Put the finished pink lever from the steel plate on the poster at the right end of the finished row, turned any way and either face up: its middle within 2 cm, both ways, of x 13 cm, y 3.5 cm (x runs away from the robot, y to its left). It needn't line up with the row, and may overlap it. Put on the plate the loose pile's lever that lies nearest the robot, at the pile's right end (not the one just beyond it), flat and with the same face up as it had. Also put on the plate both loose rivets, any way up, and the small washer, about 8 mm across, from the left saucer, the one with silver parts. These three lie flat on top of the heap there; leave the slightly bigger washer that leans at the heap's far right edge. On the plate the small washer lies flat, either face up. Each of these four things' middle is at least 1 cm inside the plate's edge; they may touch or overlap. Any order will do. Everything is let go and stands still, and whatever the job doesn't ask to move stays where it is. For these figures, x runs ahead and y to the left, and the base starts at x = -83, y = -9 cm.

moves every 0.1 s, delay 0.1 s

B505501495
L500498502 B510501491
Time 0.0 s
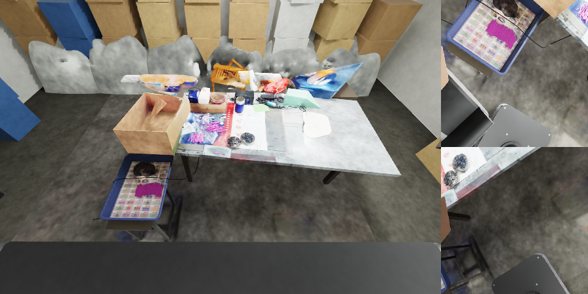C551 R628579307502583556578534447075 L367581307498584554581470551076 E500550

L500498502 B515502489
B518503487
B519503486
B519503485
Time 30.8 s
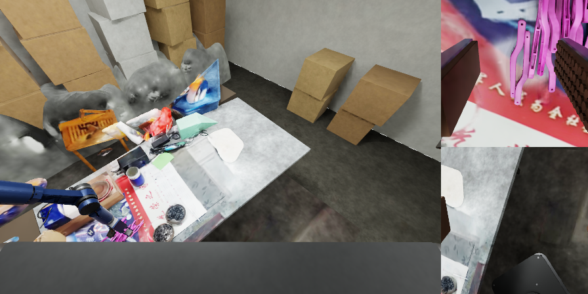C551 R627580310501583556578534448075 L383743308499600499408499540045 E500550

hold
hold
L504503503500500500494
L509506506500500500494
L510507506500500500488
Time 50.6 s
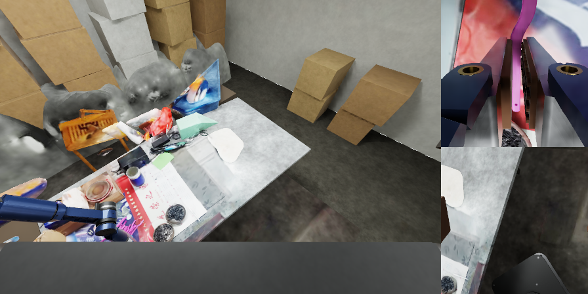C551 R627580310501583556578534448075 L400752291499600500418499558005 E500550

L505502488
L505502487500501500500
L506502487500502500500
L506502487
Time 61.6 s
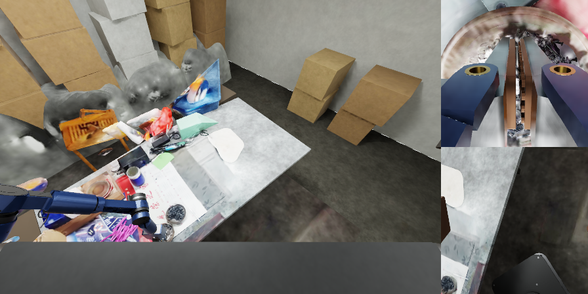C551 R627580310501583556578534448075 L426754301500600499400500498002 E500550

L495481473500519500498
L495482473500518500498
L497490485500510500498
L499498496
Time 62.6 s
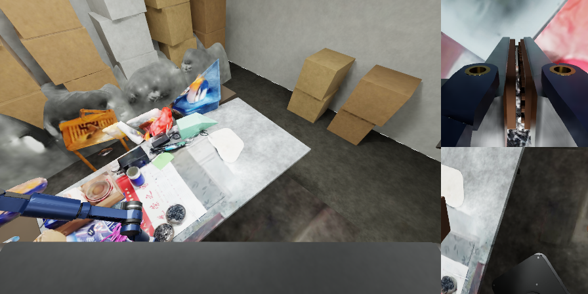C551 R627580310501583556578534448075 L423748289499600499404499529002 E500550

L498505488500511500498
L498506488500512500498
L499506488499510500498
L499508490499510500498
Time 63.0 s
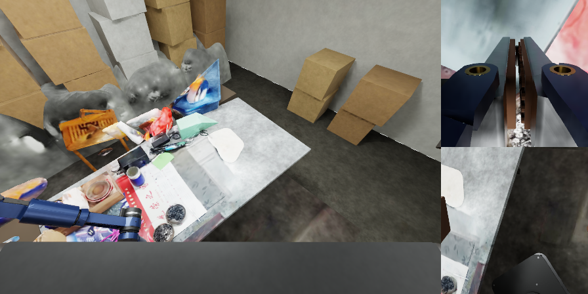C551 R627580310501583556578534448075 L423751284499600499411500545002 E500550

L499510491500511500498
L499509491500510500498
L499510492500510500498
L499512494500511500498
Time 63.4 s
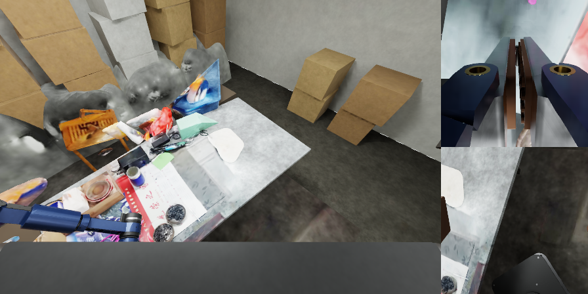C551 R627580310501583556578534448075 L422755280499600499419500559002 E500550

L500512495500511500498
L500510497500509500498
L500509498500508500498
L500507499500504500498
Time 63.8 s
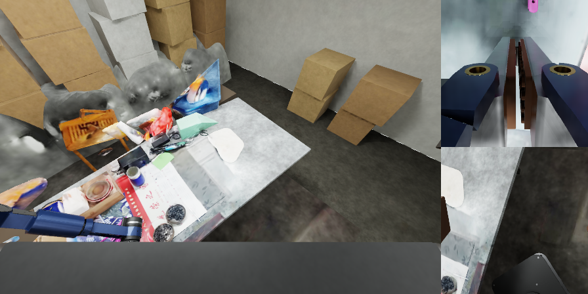C551 R627580310501583556578534448075 L422759279499600499428500570002 E500550

L500504499
L500502500500500500519
L500500500500500500519
L500500500500500500515
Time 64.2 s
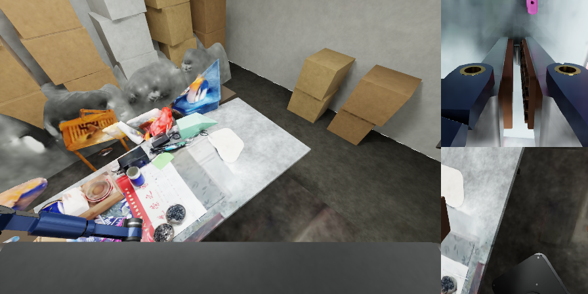C551 R627580310501583556578534448075 L422761279499600500430500571017 E500550

hold
hold
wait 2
L500492500
L500484500
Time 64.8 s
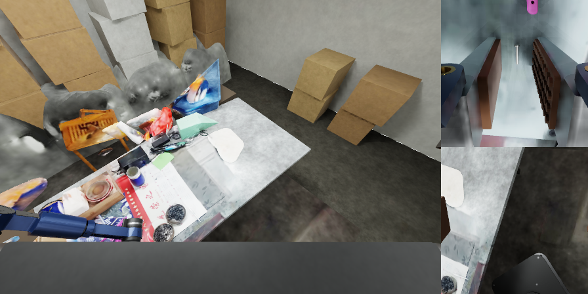C551 R627580310501583556578534448075 L422760278499600499430500571019 E500550

L500487505500504500500
L501492511500507500500
L502494513500507500500
L502494513500508500500
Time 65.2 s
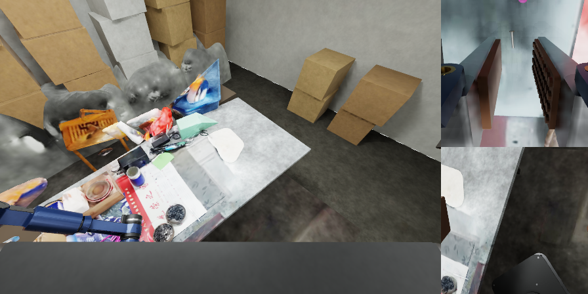C551 R627580310501583556578534448075 L422755282499600499436500577019 E500550

L501495510500506500500
L501495511500506500500
L502495513500508500500
L502496513500507500500
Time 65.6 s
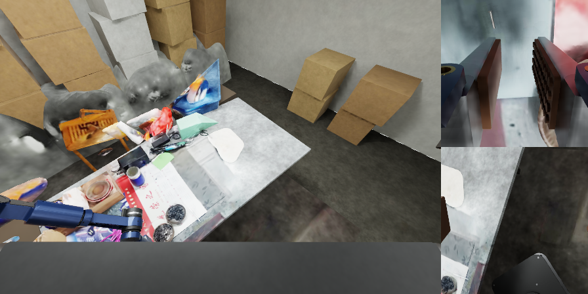C551 R627580310501583556578534448075 L423753287499600499446500584019 E500550

L502496513500507500500
L502496511501506500500
L501498512501506500500
L501498513500508500500
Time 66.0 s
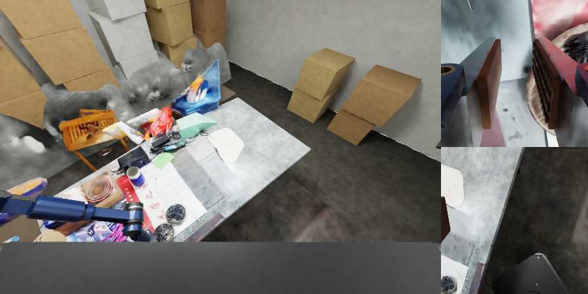C551 R627580310501583556578534448075 L424751292499600499455500589019 E500550

L502498514500507500500
L503498514500507500500
L502498511500506500500
L502499511500506500500
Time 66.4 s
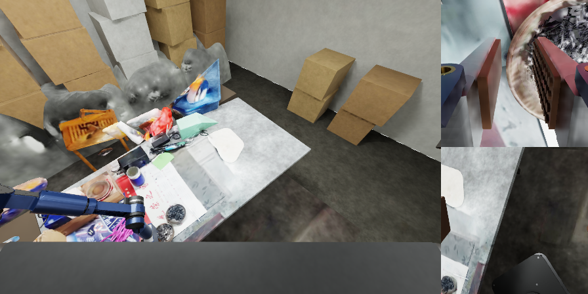C551 R627580310501583556578534448075 L424751297499600499465500594019 E500550

L502500512500507500500
L502501513500507500500
L502501512500507500500
L502500511500506500500
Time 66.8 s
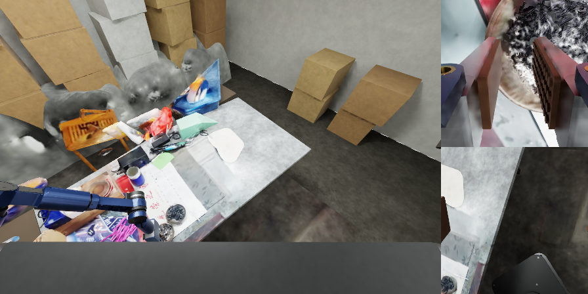C551 R627580310501583556578534448075 L425751303499600499476500597019 E500550

L501500507500503500500
L501502505500503500500
L501504506500504500500
L501504507500504500500
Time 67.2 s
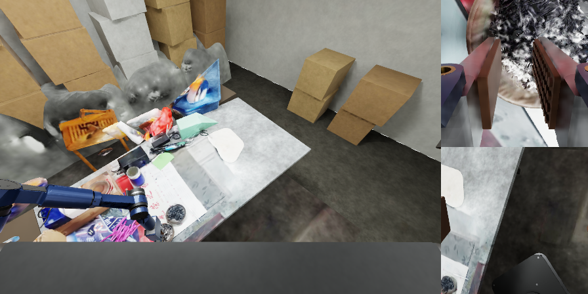C551 R627580310501583556578534448075 L425752306499600499482501598019 E500550

L501503506500504500500
L501502505500503500500
L501502505500503500500
L501503505500503500500
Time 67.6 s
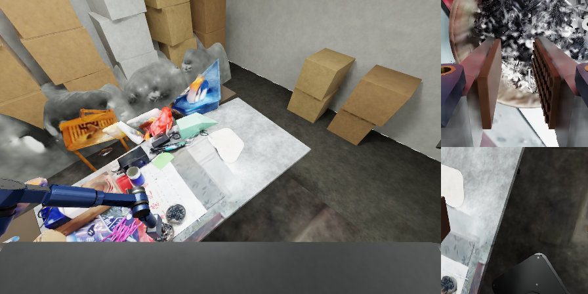C551 R627580310501583556578534448075 L425753308499600499488501599019 E500550

L501502504500503500500
L501502503
L501502503500502500500
L500501503
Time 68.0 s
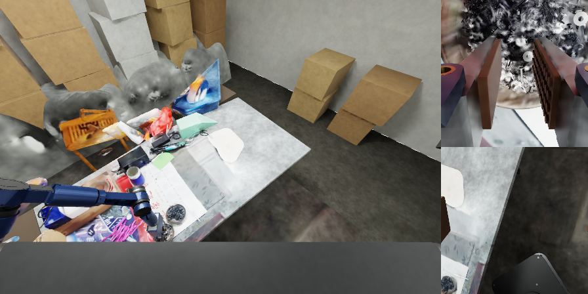C551 R627580310501583556578534448075 L426754310499600499492501600019 E500550

hold
L500501501
L501502501
L501503501500501500500
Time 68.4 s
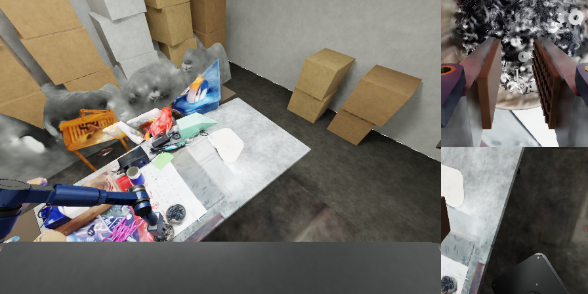C551 R627580310501583556578534448075 L426755311499600499492501600019 E500550

L500502500
L500502500
L500502501
L500502501
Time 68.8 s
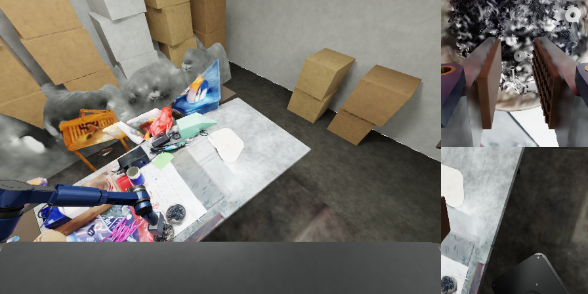C551 R627580310501583556578534448075 L426755311499600500493500600019 E500550

L500502501
L501502500
L500502500500501500500
L500503501
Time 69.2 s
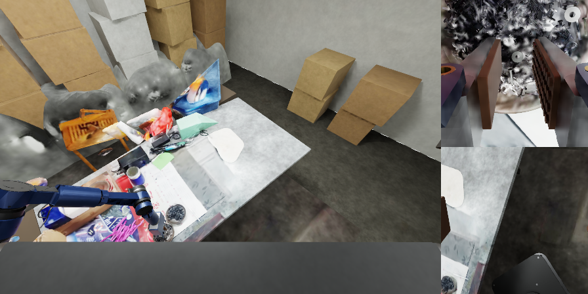C551 R627580310501583556578534448075 L426756312499600500493500600019 E500550

L500502501
hold
hold
hold
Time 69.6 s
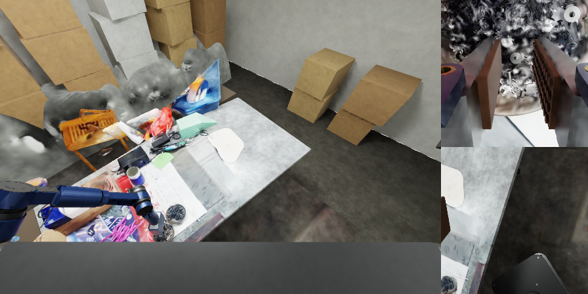C551 R627580310501583556578534448075 L426757312499600500494500600019 E500550

hold
L500501499
L500502499
L500503499
L500503499
hold
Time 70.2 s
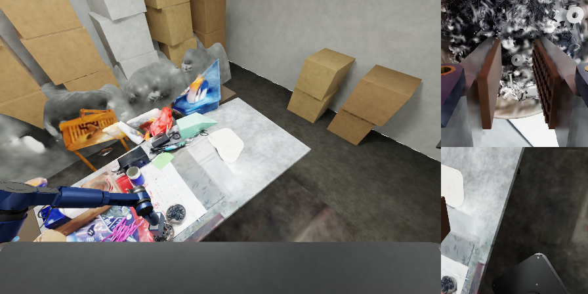C551 R627580310501583556578534448075 L426758312499600500494500600019 E500550

L500502500
L499502500
L500502500
hold
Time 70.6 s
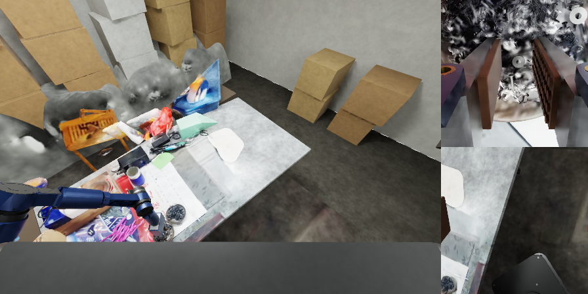C551 R627580310501583556578534448075 L426759312499600500494500600019 E500550

L500501500
L500502500
hold
hold
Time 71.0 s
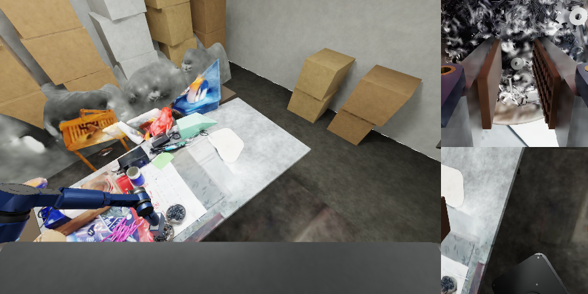C551 R627580310501583556578534448075 L426759312499600500494500600019 E500550

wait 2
L500500500500500500495
L500500500500500500495
L500500500500500500495
L500500500500500500495
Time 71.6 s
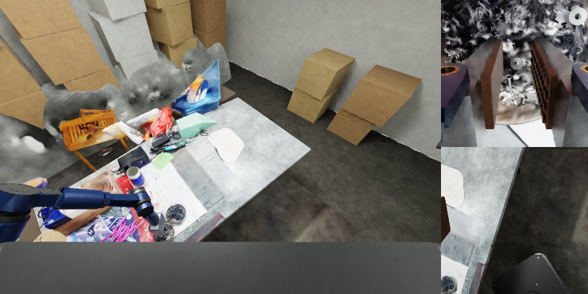C551 R627580310501583556578534448075 L426759312499600500494500600017 E500550

L500500500500500500495
L500500500500500500495
L500500500500500500509
L499500500500500500495
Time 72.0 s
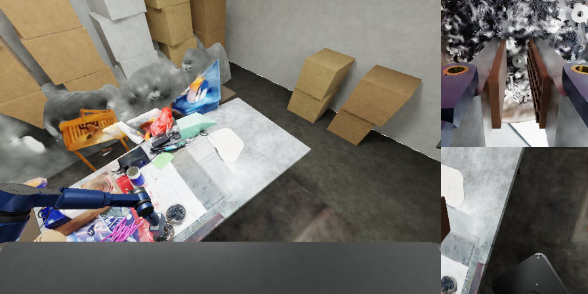C551 R627580310501583556578534448075 L426759311499600499494501600012 E500550

L500499499500500500495
L500500500500500500495
L500500500500500500495
L500499500500500500495
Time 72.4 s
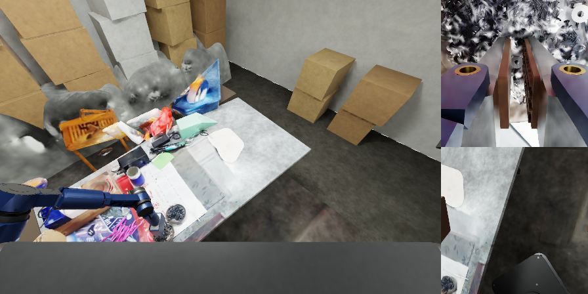C551 R627580310501583556578534448075 L426759311499600499494501600007 E500550

L500500500500500500495
L500500500500500500509
hold
hold
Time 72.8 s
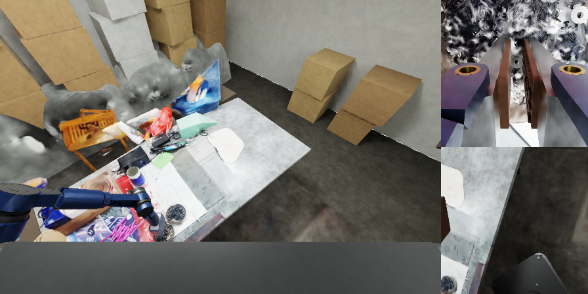C551 R627580310501583556578534448075 L426759311499600499494501600007 E500550

hold
L500493500
L500487500
L499483489
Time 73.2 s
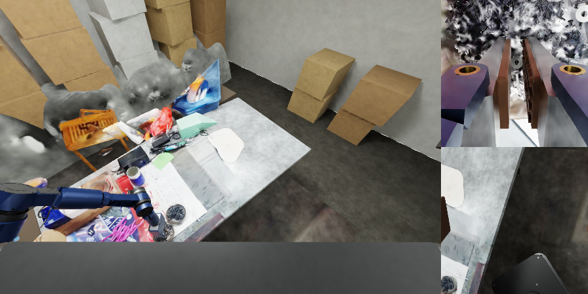C551 R627580310501583556578534448075 L426756311499600499493501600007 E500550

L498480476500499500500
L497480472500498500500
L498481472
L499490484
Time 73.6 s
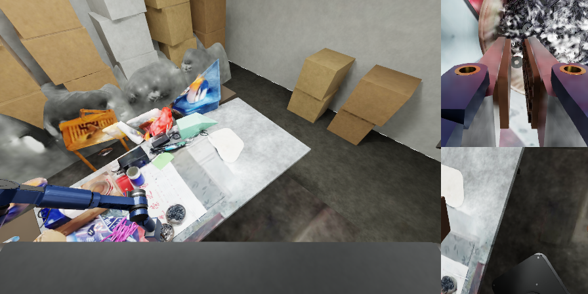C551 R627580310501583556578534448075 L426748300499600500491500600007 E500550

L499498497
hold
hold
hold
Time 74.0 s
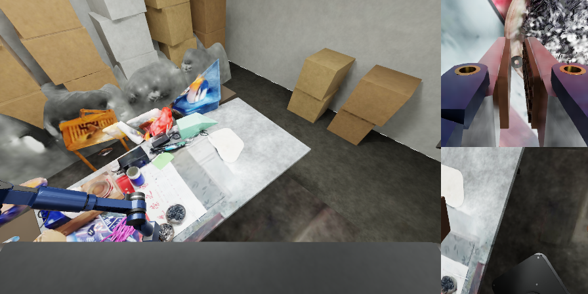C551 R627580310501583556578534448075 L426747298499600499491501600007 E500550

hold
L500502494
L500504489500499500500
L499505487
L499506487
L500506487
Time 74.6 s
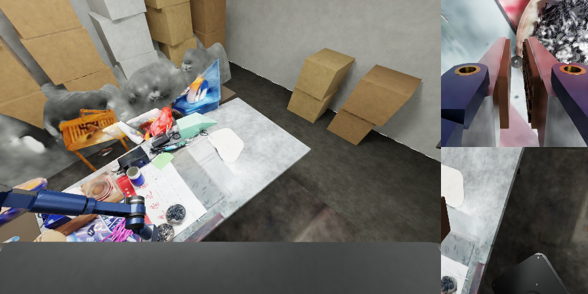C551 R627580310501583556578534448075 L425749295499600500490500600007 E500550

L500503491
L499505492500499500500
L499510492
L500511491
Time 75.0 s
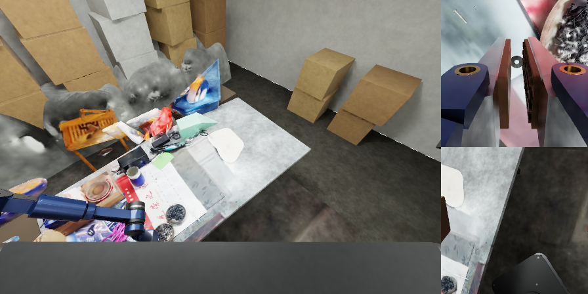C551 R627580310501583556578534448075 L425752290499600500490500599007 E500550

L500510491
L500511491
L500507494
L500508496500499500500
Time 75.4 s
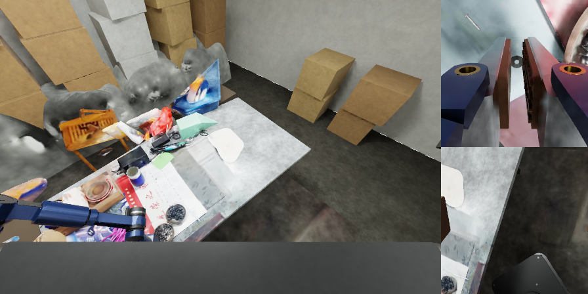C551 R627580310501583556578534448075 L425756287499600500490500599007 E500550

L500512498
L500511498
L500507499
L501504499
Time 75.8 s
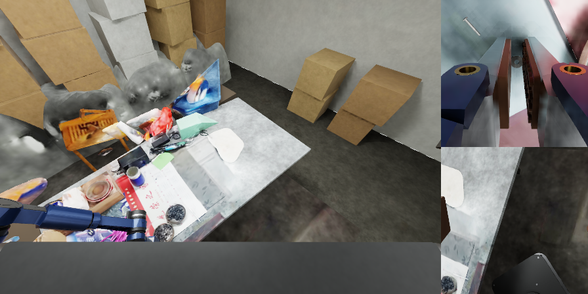C551 R627580310501583556578534448075 L424760287499600500489500599007 E500550

L501501500500499500514
L500500500500499500512
L500500500500500500508
hold
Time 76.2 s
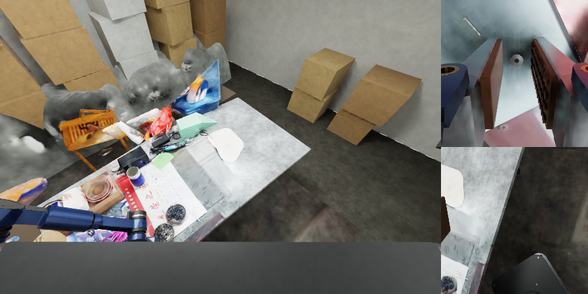C551 R627580310501583556578534448075 L425761286499600500488500599018 E500550

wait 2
L500492499
L500484500
L503481515
L507480530500498500500
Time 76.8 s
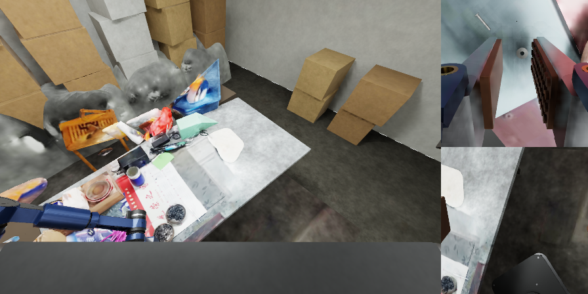C551 R627580310501583556579534448075 L425755288499600499488501599018 E500550

L505487527
L503495518
L503497514
L504497513
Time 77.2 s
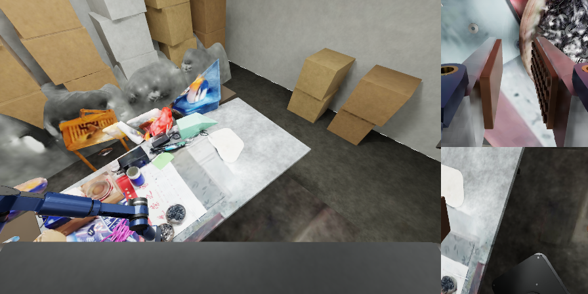C551 R627580310501583556578534448075 L427752297499600499486501599018 E500550

L503497513
L503497512500499500500
L503500512
L503503511
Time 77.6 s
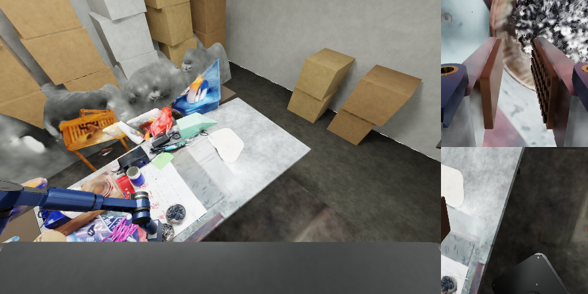C551 R627580310501583556578534448075 L428751302499600499485501599018 E500550

L503503509
L502502508
L502502507500499500500
L502502506
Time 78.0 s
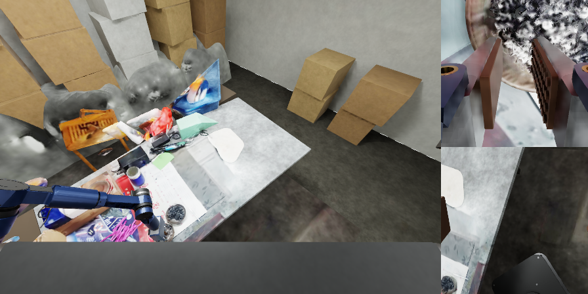C551 R627580310501583556578534448075 L429752306499600499484501599018 E500550

L501502506
L501502506
L502502505
L502502504
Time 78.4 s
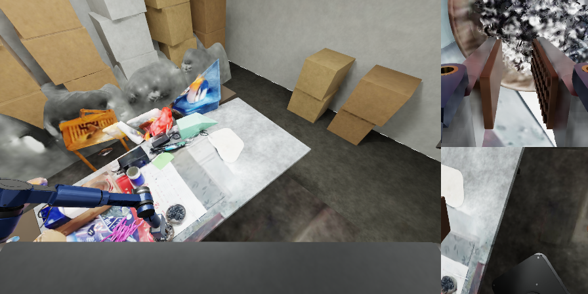C551 R627580310501583556578534448075 L430753308499600499484501599018 E500550

L501501504
L500500502
L500501501
L501503501
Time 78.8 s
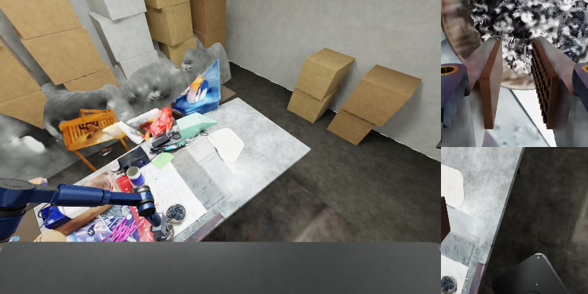C551 R627580310501583556578534448075 L430754309499600499484501599018 E500550

L500503501
L500503501
L500503501
L501502500
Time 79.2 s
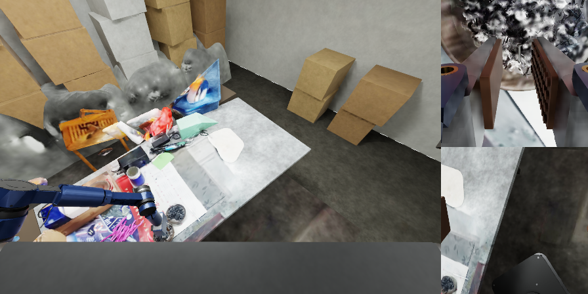C551 R627580310501583556578534448075 L430755310499600500484500599018 E500550

L501502500500499500500
L501502501
L500502501
L500502500
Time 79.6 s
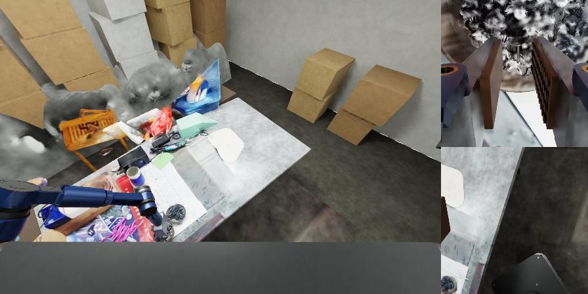C551 R627580310501583556578534448075 L430756311499600500484500599018 E500550

L500502500
L500502500
L500502501
L500502501
